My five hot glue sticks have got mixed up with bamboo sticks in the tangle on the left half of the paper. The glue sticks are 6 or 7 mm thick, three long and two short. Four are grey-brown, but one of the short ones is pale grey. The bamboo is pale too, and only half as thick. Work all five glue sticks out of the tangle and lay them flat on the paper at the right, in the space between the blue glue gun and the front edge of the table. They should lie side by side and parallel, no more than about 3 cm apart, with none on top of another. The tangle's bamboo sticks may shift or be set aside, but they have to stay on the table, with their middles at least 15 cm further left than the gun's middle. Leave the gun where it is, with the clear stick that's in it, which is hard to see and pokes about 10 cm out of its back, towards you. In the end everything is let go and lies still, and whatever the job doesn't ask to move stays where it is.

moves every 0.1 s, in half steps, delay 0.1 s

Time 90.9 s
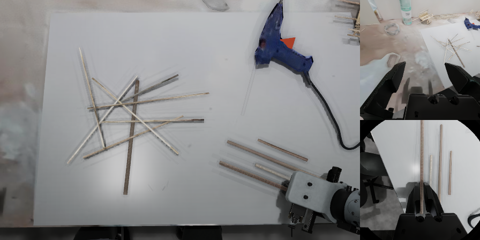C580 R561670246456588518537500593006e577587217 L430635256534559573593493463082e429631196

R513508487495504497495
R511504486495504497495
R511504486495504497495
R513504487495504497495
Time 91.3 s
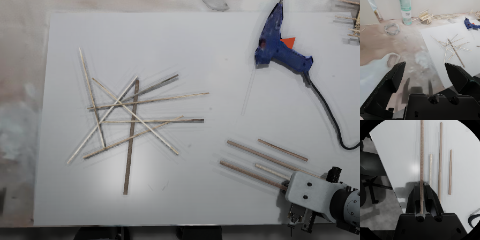C580 R562670246456588518537499593005e577588218 L430635256534559573593493463082e429631196

R513504487495504497495
R513504487495504497495
R512504488497504498495
R512504488497504498495
R512504488497506498495
R511504486494506499495
R511504486494504499495
R511504486494504499495
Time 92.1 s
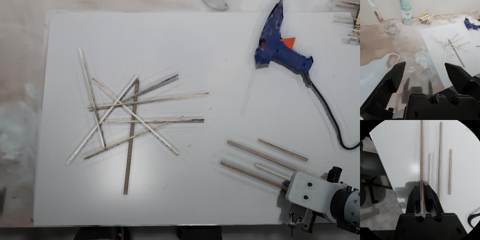C580 R562670246456588518537499593005e577588218 L430635256534559573593493463082e429631196

R510504487495506497495
R510504487497506498495
R510504487497506498495
R512502488497504498495
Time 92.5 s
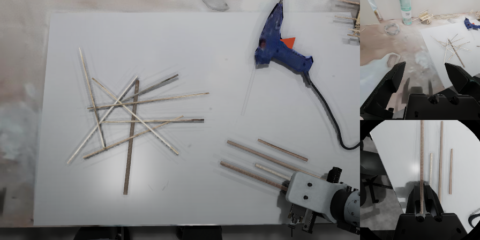C580 R562670246456588518537499593005e577588218 L430635256534559573593493463082e429631196

R510502487494504499495
R510504487495504497495
R512504488495506497495
R512504488495506497495
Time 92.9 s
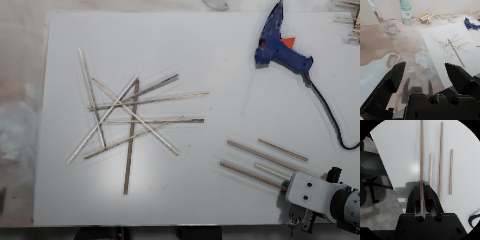C580 R562670246456588518537500593005e577588218 L430635256534559573593493463082e429631196

R512502488497506498495
R512502488497504498495
R512504488497504498495
R512508488497504498495
R512510488495506497495
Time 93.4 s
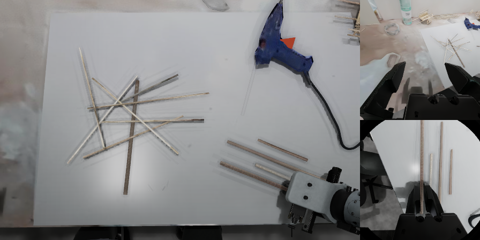C580 R562670246456588518537499593005e577588218 L430635256534559573593493463082e429631196

R511512486495506497495
R511508486495506497514
R511506486495504497508
R511506486495504497505
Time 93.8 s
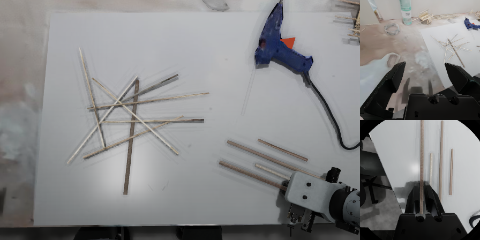C580 R562671246456588518537499593011e577588218 L430635256534559573593493463082e429631196

R511506486495504497500
R511506486494504499500
R511506486494504499500
R513492487495506497500
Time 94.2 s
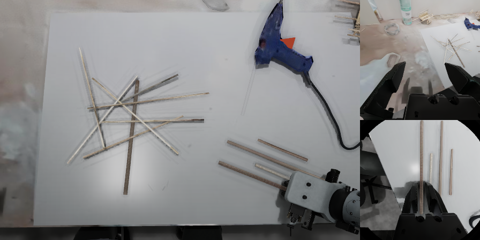C580 R562671246456588518537499593014e577588218 L430635256534559573593493463082e429631196

R513480487495506497500
R499460490496498495500
R484448495500490493500
R460458501504472486500
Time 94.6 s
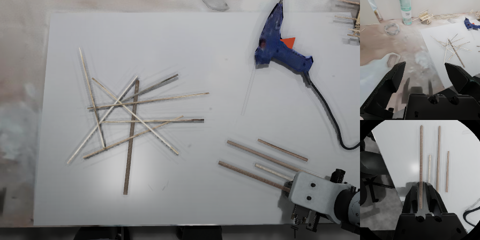C580 R562666246458589518536498593013e576585216 L430635256534559573593493463082e429631196

R439478501505458480500
R424494506508446475500
R424498506510442471500
R422502509511440469500
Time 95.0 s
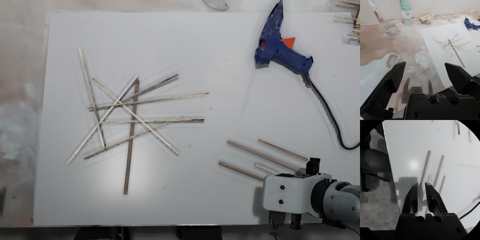C580 R550661249463592513508490599013e575582215 L430635256534559573593493463082e429631196

R423502512511440469500
R425500513512442468504
R428498515514444469500
R430498516515444467500
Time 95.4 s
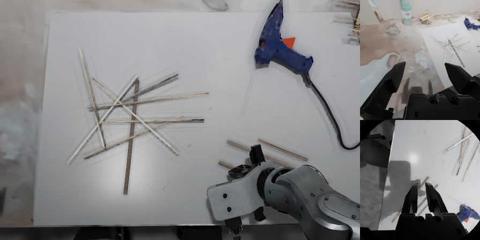C580 R533661251473596508467483593015e575590226 L430635256534559573593493463082e429631196

R433500518515446467500e449586605
R434502516515446467500e427572603
R431498522517446471500
R432496527517446471500
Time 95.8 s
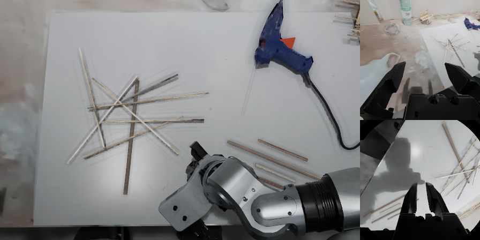C580 R516660254485599509431484571017e565603245 L430635256534559573593493463082e429631196

R435504519514446469500
R433506518514446469505
R429506521514444469505
R437508520512450472500
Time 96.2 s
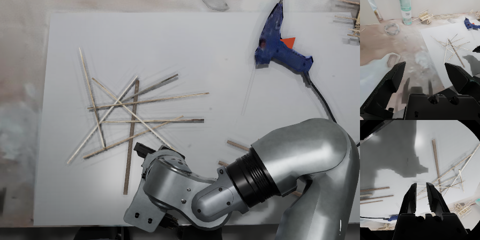C580 R502659258497598517409490539019e545602258 L430635256534559573593493463082e429631196

R444510520510456476500
R467514513504472481500e443476505
R481516508502484489500e461478502
R501514503499496495500
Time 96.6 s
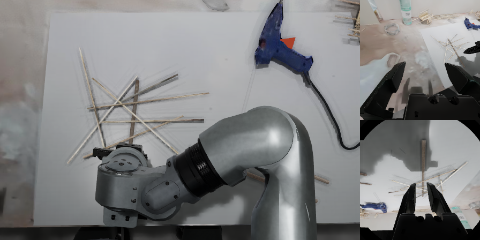C580 R491660261503597524401500513021e531599261 L430635256534559573593493463082e429631196

R504510498
R504504500
R504502500
hold
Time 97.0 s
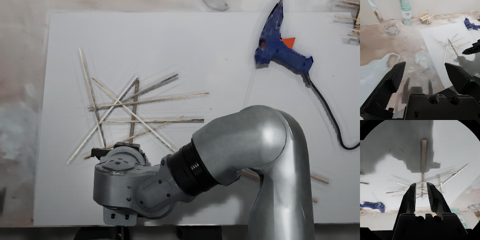C580 R491661261504597524401501512021e529598261 L430635256534559573593493463082e429631196

hold
R501508498
R500514500
R498528499501502498500
R497540498
R496544500
R500542504504502500500
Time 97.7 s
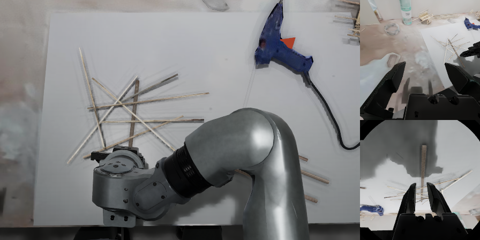C580 R490666260505597523401502511021e528601261 L430635256534559573593493463082e429631196

R501530505
R501520503
R501510503
R502506501
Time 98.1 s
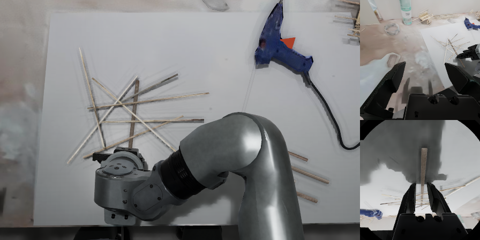C580 R490671260505597525401502512021e526604260 L430635256534559573593493463082e429631196

R502504501
R502504501
R503504499
R502504501
R502504501
R502504501
R503504499
R503504499
R502504501
R502504501
R502504501
R502504501
R502504501
R500504500
R500506500
R500508500499500502500
R498508499
R498508499501500503479
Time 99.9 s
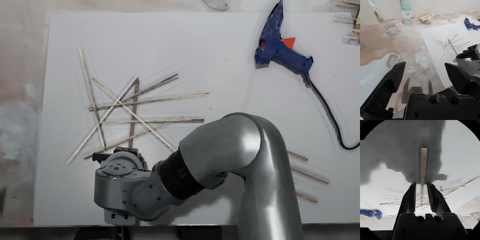C580 R490671260505597525401502511021e526604260 L430635256534559573593493463082e429631196

R500508500501500503479
R507508497498502499490
R511508497498502496495
R510508499498502496495
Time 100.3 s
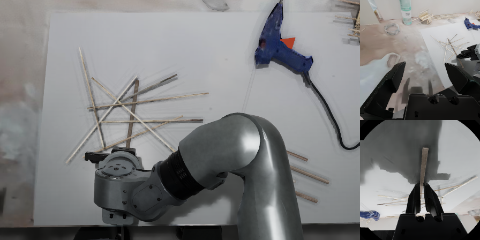C580 R489671260502597526401499510005e526605260 L430635256534559573593493463082e429631196

R511508497498502496495
R511498497492502498495
R511490497487502499495
R509470496472502500495
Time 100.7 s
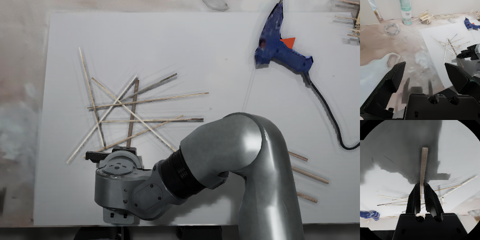C580 R490671261502597525401499511005e527604260 L430635256534559573593493463082e429631196

R499452495461500502495
R497442493450500505495
R493438491446500508495
R492436490444500508495
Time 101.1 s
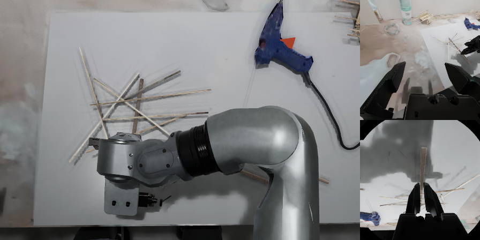C580 R491664261502600504401501512006e533599261 L430635256534559573593493463082e429631196

R492434490444498508495
R491436488444498508495
R492436486445500509495
R489438484454504510495
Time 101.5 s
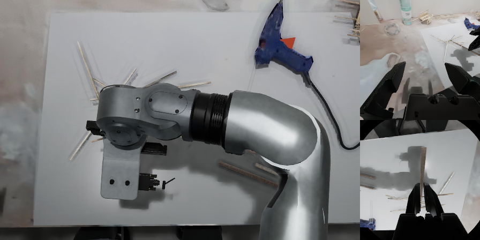C580 R491654260500596472401503511005e536597261 L430635256534559573593493463082e429631196

R486440480462508510495e493476500
R480442483477516507495e496458500
R477446484488522504495
R479460488495524501495
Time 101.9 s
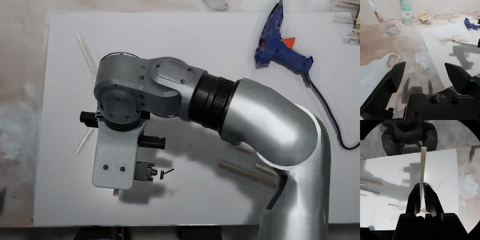C580 R489644258495590456401502515006e534593261 L430635256534559573593493463082e429631196

R482470491497520501495
R488480497497512501495
R491488499498508503495e497482498
R493492500e497486498
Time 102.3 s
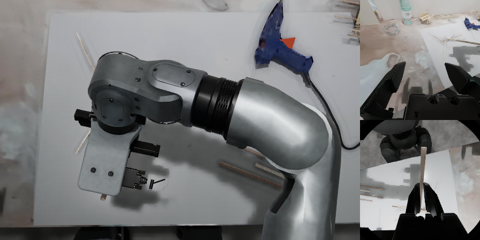C580 R487640257491589456403502524006e535589261 L430635256534559573593493463082e429631196

R497494501
R498496499
R497494501
R497494501
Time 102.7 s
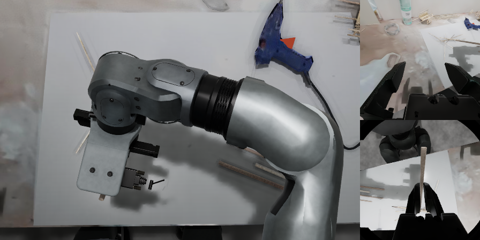C580 R487640256491589456403502524006e535587261 L430635256534559573593493463082e429631196

R497494501
R497494501
R497494501
R497494501
R497494501
R497494501
R505496499499510497495
R515500498500516493495
R538506495503534483495
R553512490504546477495
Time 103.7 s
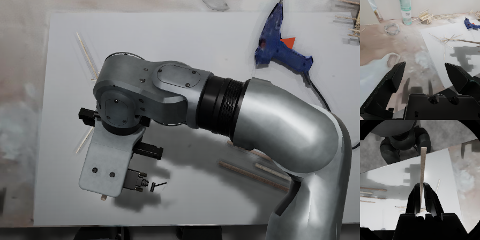C580 R488640257490590457405504531006e537586260 L430635256534559573593493463082e429631196

R569518486506556471495
R574524481504560470495
R577530481503564467495
R579536482503564467495
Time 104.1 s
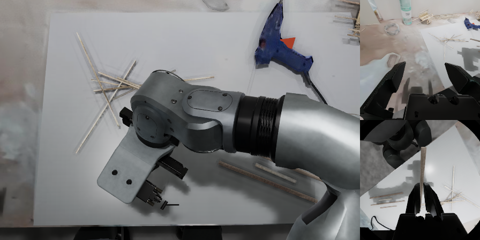C580 R500642255491593465421515560006e545580257 L430635256534559573593493463082e429631196

R580540483504564465495
R581542486504564465495
R582542484504564465495
R582542484504564465495
